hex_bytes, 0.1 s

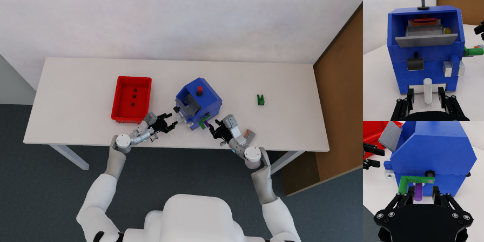R 157 1132 479, -50 45 74, 82 -4 57, 29. L -33 1186 526, 81 21 55, 56 -1 -83, 43. Camera 1267, 1 92 40, 100 -1 0

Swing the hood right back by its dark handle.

8768048418028098029618997CE7CE7FD7D87FD653
